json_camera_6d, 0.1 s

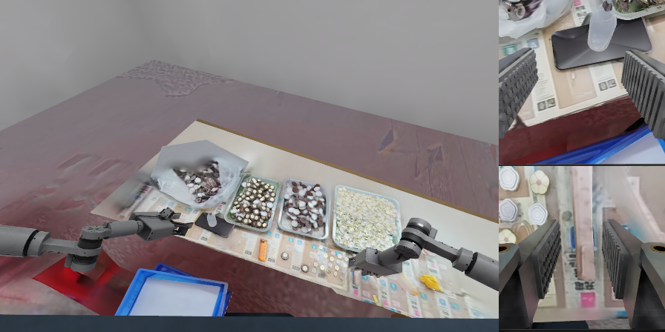R 398 379 787, 5 55 83, 94 25 -22, 30. L -243 203 800, 38 15 92, 81 43 -40, 56. Base. Camera 870, 1 -68 -73
{"right": {"position": [0.398, 0.379, 0.787], "rotation": [0.330, -0.796, 0.508, 0.943, 0.249, -0.222], "gripper": 0.030}, "left": {"position": [-0.243, 0.203, 0.800], "rotation": [0.451, -0.891, -0.042, 0.809, 0.429, -0.401], "gripper": 0.056}, "base": [0.000, 0.000, 0.000]}

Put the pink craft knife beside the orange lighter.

{"right": {"position": [0.399, 0.382, 0.789], "rotation": [0.327, -0.797, 0.507, 0.944, 0.248, -0.220], "gripper": 0.031}, "left": {"position": [-0.243, 0.203, 0.800], "rotation": [0.451, -0.891, -0.042, 0.809, 0.428, -0.402], "gripper": 0.058}, "base": [0.000, 0.000, 0.000]}
